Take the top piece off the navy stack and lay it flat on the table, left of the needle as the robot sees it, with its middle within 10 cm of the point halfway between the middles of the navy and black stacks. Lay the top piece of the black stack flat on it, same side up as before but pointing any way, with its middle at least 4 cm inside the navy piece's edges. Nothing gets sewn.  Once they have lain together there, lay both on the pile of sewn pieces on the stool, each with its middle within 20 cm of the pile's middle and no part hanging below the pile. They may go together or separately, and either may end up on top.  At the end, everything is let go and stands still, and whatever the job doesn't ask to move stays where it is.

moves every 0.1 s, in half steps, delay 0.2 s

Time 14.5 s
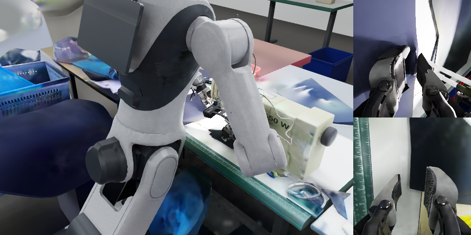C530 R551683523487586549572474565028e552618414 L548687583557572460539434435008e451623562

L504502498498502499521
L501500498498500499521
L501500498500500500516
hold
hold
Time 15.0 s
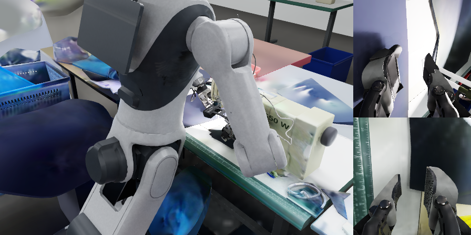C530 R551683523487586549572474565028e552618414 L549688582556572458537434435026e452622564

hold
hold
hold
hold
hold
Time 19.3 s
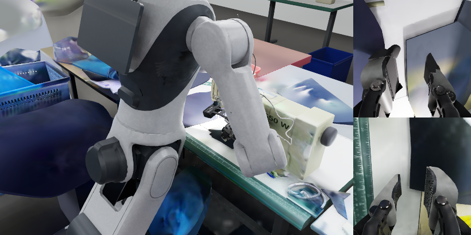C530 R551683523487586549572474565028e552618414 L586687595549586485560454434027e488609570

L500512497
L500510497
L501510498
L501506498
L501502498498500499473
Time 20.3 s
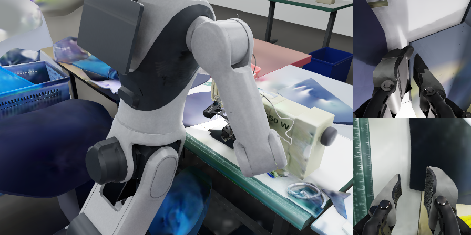C530 R551683523487586549572474565028e552618414 L586691595550585484559454434000e489608570

hold
hold
hold
hold
hold
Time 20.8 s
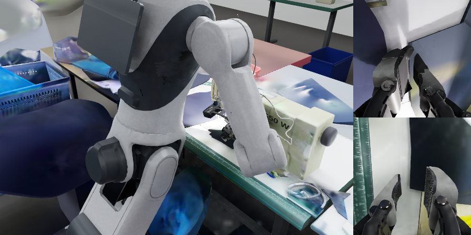C530 R551683523487586549572474565028e552618414 L586691595550585484559454434000e489608570

hold
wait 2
L500500500500500500528
L500500500500500500528
L500500500500500500521
L500500500500500500505
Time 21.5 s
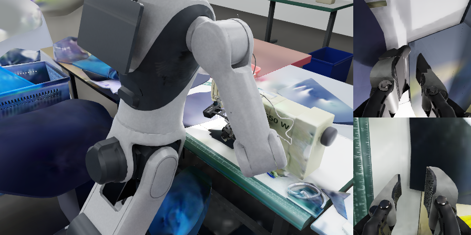C530 R551683523487586549572474565028e552618414 L586691595550585485559454434015e489608570

hold
hold
hold
L498504499
L498510496
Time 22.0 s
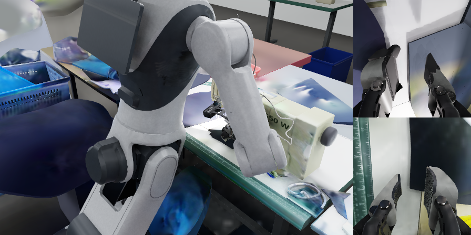C530 R551683523487586549572474565028e552618414 L586691595550585485559454434027e489608570

L496510495
L495508496499500502473
L497504498499500502473
L497504498500500500484
L500500500500500500493
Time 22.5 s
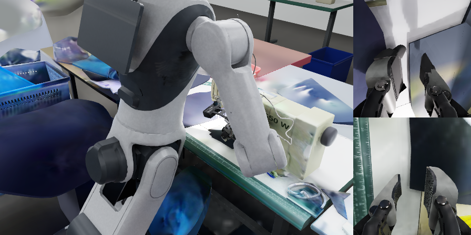C530 R551683523487586549572474565028e552618414 L586692595550585485559454434012e490608570

L497502500500500500493
L497502500500500500493
hold
hold
hold
hold
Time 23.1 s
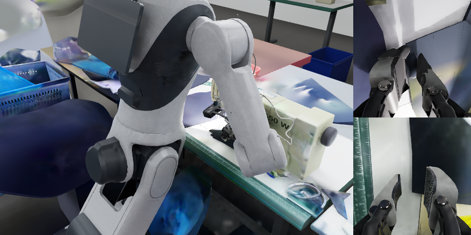C530 R551683523487586549572474565028e552618414 L586692594550585485559454434008e489608569

L495480529500486503493
L488458559504470505493
L489450570505468504493
L488458561505470504493
L488464561504470505493
L488468561504472505493
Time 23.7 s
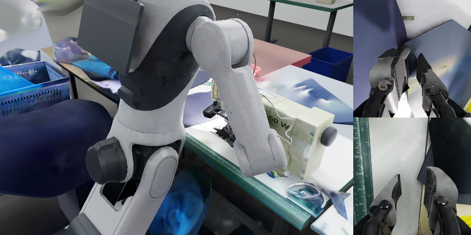C530 R551683523487586549572474565028e552618414 L583685605548587496573458446008e486610570

L487468566504472505493
L486464567506472505493
L484466566505474506493
L483468565504476505493
L476472567502478507493
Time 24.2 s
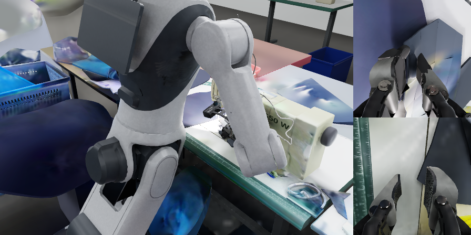C530 R551683523487586549572474565028e552618414 L579677621542590511587464465008e485609573

L470480565502480507493
L466486564502484507493
L460492562501486508493
L453494557503492510493
L450496552503498510493
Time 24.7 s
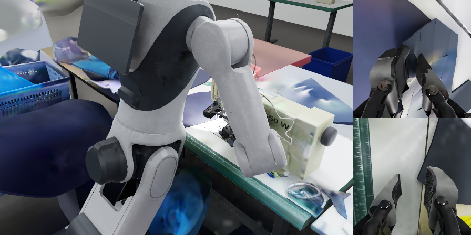C530 R551683523487586549572474565028e552618414 L571673637533592519593470480008e486605578

L443502547502506507493
L440504545502510507493
L438514538503512510493e475502516
L439520534503514510493e477502513
L436528527501520508493
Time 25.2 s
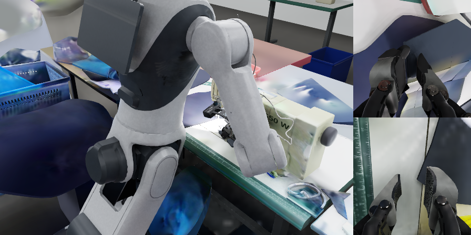C530 R551683523487586549572474565028e552618414 L558673649527594521595478476008e481603584

L432530526501524508493
L432532513503528510493
L432534503504534508493
L439532488504536508493
L441530482504536508493
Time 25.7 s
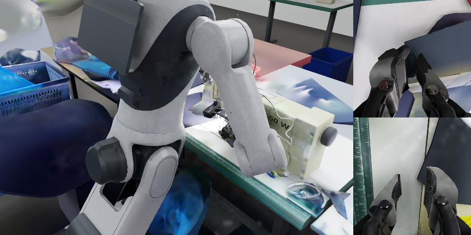C530 R551683523487586549572474565028e552618414 L542679654525595517588485454008e472604588

L451528475504534505493
L455528476504528505493
L466524479504524505493
L481512488502512504493
L487508490502510501493
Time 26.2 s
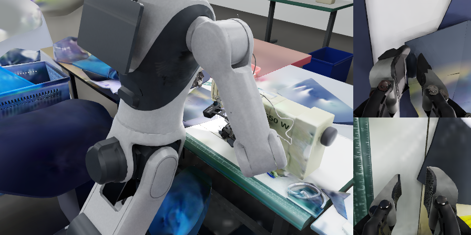C530 R551683523487586549572474565028e552618414 L530686650525596513571491430008e460609587

L489510489502512501493
L484514488502510501493
L487510490502510501493
L489508491502508501493
L492506494500506500493
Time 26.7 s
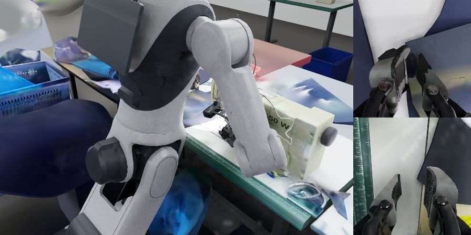C530 R551683523487586549572474565028e552618414 L526689647524596512563494423008e456610586

L492506494500506500493
L492506494502506501493
L492506494502506501493
L495504496500504500521
L498502499500502500521
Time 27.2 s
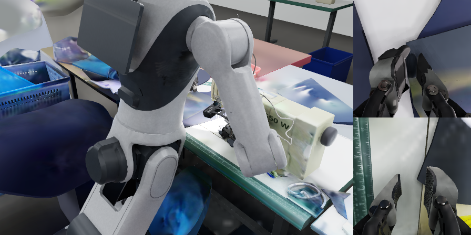C530 R551683523487586549572474565028e552618414 L524690645524596511559494419008e453610586

L500500500500500500516
hold
hold
hold
hold
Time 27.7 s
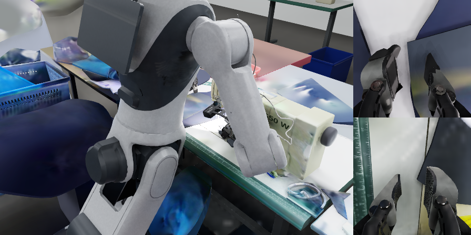C530 R551683523487586549572474565028e552618414 L524690645524596511558495418027e452610586

hold
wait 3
L490484493498498503500
L479468484496498505500
L473474479497498508505
L471490478497498508505
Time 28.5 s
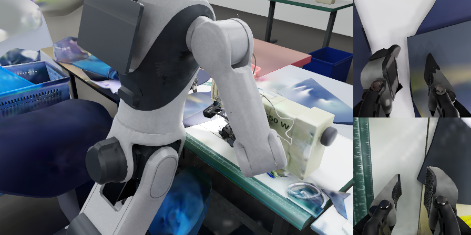C530 R551683523487586549572474565028e552618414 L522688644523597510559495419027e451610585

L476498479495498506500
L486498489
L489498491499498504500
L487498490e484492508
L487500490498500503500e481490511
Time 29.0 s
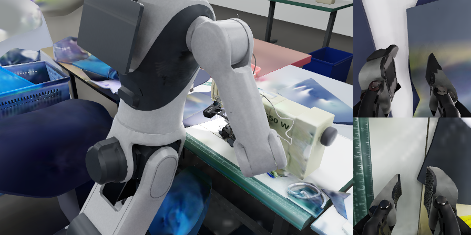C530 R551683523487586549572474565028e552618414 L517686639517598507561496421031e446611585

L488500493
L490500493499500504500
L492498491
L492500491499498502500
L492500494e489490511
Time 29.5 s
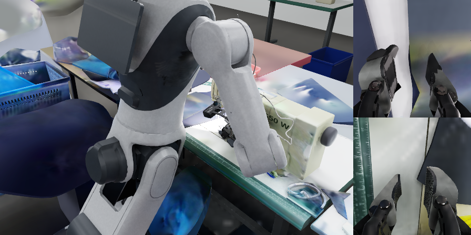C530 R551683523487586549572474565028e552618414 L514686637514599506561496421031e444609586

L497500498e491488511
hold
L504498501
hold
hold
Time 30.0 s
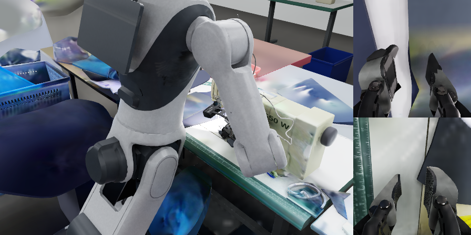C530 R551683523487586549572474565028e552618414 L512686636513599506562496422031e442608587

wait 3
L499510502
L499518502
L497522500
L498518499
L498510499
L500510500e503492510
